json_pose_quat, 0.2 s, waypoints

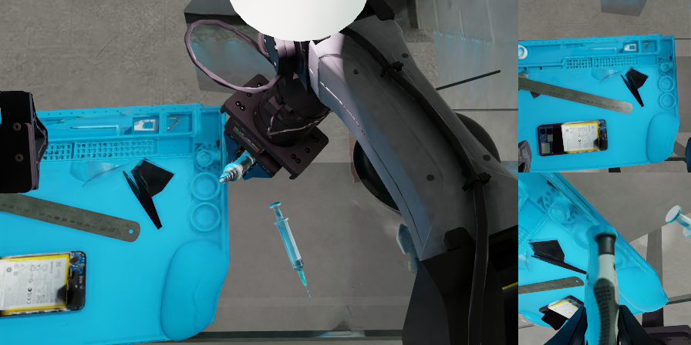R 325 14 118, -14 42 -90, -66 -72 -23, 21. L 277 221 302, 45 -1 -89, 0 -100 2, 98. Camera 101 -1 700, 34 0 -94, -1 -100 0
{"right": {"position": [0.325, 0.014, 0.118], "rotation": [0.177, -0.915, 0.333, 0.142], "gripper": 0.021}, "left": {"position": [0.277, 0.221, 0.302], "rotation": [0.009, 0.973, 0.004, 0.232], "gripper": 0.098}}

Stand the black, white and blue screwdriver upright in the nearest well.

{"right": {"position": [0.304, 0.035, 0.124], "rotation": [0.196, -0.857, 0.406, 0.251], "gripper": 0.000}}
